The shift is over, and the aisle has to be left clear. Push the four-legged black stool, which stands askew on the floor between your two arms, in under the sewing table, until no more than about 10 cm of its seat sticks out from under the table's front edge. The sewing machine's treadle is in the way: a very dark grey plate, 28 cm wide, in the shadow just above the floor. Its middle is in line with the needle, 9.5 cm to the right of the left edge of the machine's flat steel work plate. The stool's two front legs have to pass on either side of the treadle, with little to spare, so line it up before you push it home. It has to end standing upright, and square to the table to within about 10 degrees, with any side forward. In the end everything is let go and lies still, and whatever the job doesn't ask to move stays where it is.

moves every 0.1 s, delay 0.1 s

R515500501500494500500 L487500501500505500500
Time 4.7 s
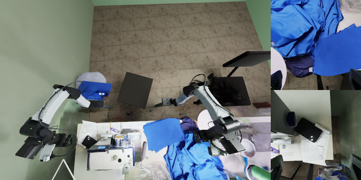C578 R390666197501585448400498495098 L613673203502589454400499495098

R531500501500487500500 L474500503500510500500
R533500502500486500500 L472500504500511500500
R536500506500485500500 L470499507499512500500
R539499509500483500500 L468497510499513500500
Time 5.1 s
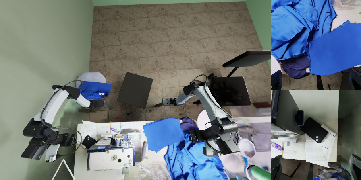C578 R398666196507586449401498484098 L606674202497590456400499504098

R536498510499484500500 L470496511498512500500
R536498513499484500500 L470496513498513500500
R539498516499482500500 L468497514498514500500
R535498515499484500500 L471497513499513500500
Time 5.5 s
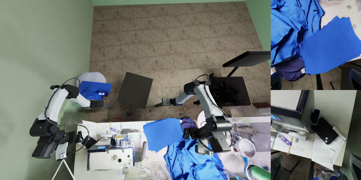C578 R410667199516586451406498466098 L595674205491589456402499518098

R534499517499483500500 L471497515499514500500
R535500520499482501500 L470498517499515500500
R531500519499484501500 L473498516498513500500
R530499521499483500500 L473497518498514500500
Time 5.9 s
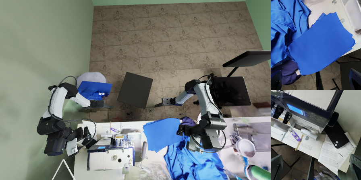C578 R423667203525586455414498448098 L585674208485590458406499533098

R531499523499482501500 L471497519498516500500
R527499521499484501500 L476498517498514500500
R527500524499483501500 L476499519499514500500
R528500527499482501500 L473499521499516500500
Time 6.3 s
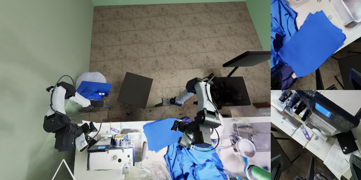C578 R433667209533585460425498434098 L576674213478589461412500548098

R523500524499484500500 L476498519499514500500
R522500526499484500500 L477498521498515500500
R524500530499482501500 L475499524498517500500
R521499526499484500500 L479499522498515500500
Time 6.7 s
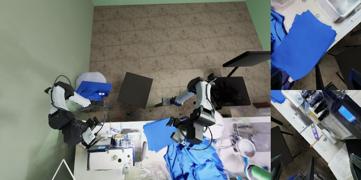C578 R442667217540586467439498421098 L567674219472589465421500561098

R519502527499483501500 L479501523499515500500
R520506531499482501500 L477504525499517499500
R518505529499483501500 L480504522499515499500
R516508528499484500500 L481508523499516499500
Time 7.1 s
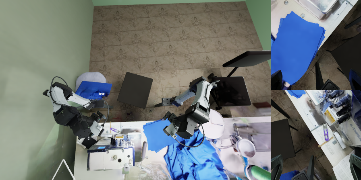C578 R451669228544587477458498410098 L557676227467590473435500576098

R517511530499483500500 L480511526499517500500
R514512529499484500500 L482511525499516500500
R512515528499484500500 L484514526499516500500
R511518529499484500500 L484517527499517500500
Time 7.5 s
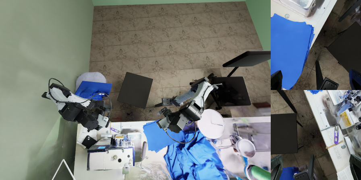C578 R456674236547587484471498404098 L552681234465591479447500585098

R510518529499485500500 L485518527500516499500
R508520528499485500500 L487520527500516499500
R506523527499486500500 L487523528500516499500
R505525527499486501500 L489524529500517498500
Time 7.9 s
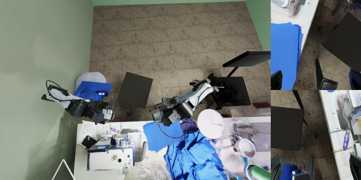C578 R459681245548588492487498401098 L547689243464592487463499593098

R503526526500487501500 L490525530500516498500
R502527525500487501500 L492526529500516498500
R501528524499487501500 L493527529500516498500
R500518517499491500500 L496517519500511499500
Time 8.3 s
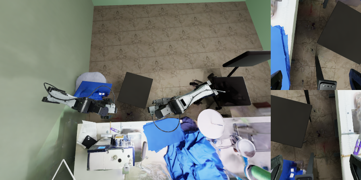C578 R460691254546589499501498400098 L543699253467594495481498598098

R499518515499492501500 L497518519500511499500
R500521516499491500500 L496522522500513499500
R499528519499490501500 L497529528500515497500
R498521514499492501500 L498520520500511498500
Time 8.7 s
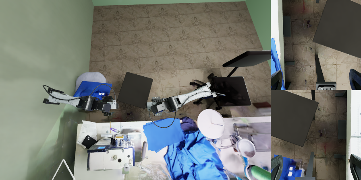C578 R461701260544590504512499401098 L542709262470595501496498600098

R497521512499493501500 L499520520500511498500
R498523512499493500500 L498525522500513497500
R496529515499491502500 L500532527501515495500
R497521511499493502500 L501524519500511496500
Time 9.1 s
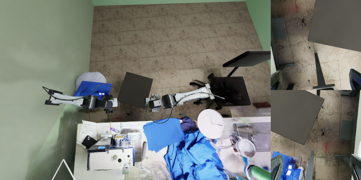C578 R460710264541591507519499402098 L541717269474596505509497600098

R497521509499494501500 L502523520500512496488
R498524509499494501500 L501526523500513496488
R495531511499493503500 L503532528500516494494
R494531511500493503500 L504533530500516493487
